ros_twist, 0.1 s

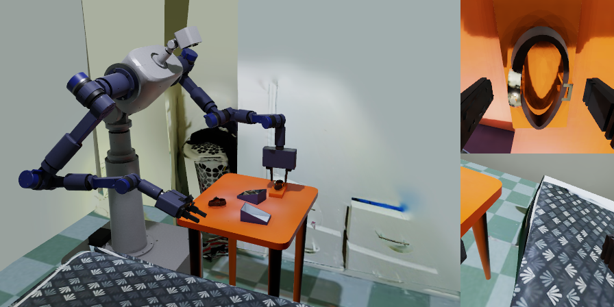R 434 -420 113, 93 0 -37, 11 -96 27, 82. L 592 123 62, 2 -1 -100, 100 2 1, 58. Camera 1010 -1676 858, -32 88 -34, 94 34 0

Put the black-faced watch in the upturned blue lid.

right_twist: {linear: {x: 0.000, y: 0.000, z: 0.000}, angular: {x: 0.00, y: 0.00, z: 0.00}}
right_gripper: {position: 0.082}
left_twist: {linear: {x: -0.002, y: 0.005, z: 0.233}, angular: {x: 0.00, y: 0.00, z: 0.00}}
left_gripper: {position: 0.058}
